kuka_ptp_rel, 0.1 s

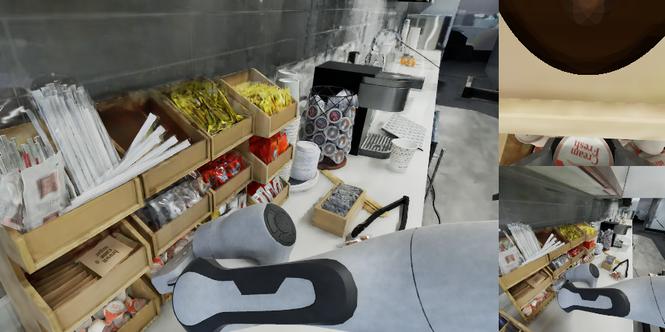R joints 66 75 -49 -83 101 177 7, 721 265 71, 77 -1 -64, -1 -100 1, 22. Camera 374 616 550, 42 -77 -48, -87 -49 3

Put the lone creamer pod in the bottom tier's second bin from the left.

PTP_REL {A1 -0.26, A2 0.59, A3 -0.09, A4 0.59, A5 -0.37, A6 -0.11, A7 0.66}
GRIP(20.0)
